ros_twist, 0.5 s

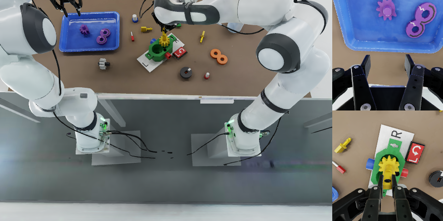R 411 19 166, 4 2 -100, -53 -84 -4, 17. L 472 467 191, -25 -3 -97, 12 -99 0, 58. Camera -281 14 1001, 31 -1 -95, 1 -100 1

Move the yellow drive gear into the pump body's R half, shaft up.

right_twist: {linear: {x: 0.001, y: 0.000, z: -0.013}, angular: {x: 0.00, y: 0.00, z: 0.00}}
right_gripper: {position: 0.000}
left_twist: {linear: {x: 0.000, y: 0.000, z: 0.000}, angular: {x: 0.00, y: 0.00, z: 0.00}}
left_gripper: {position: 0.058}
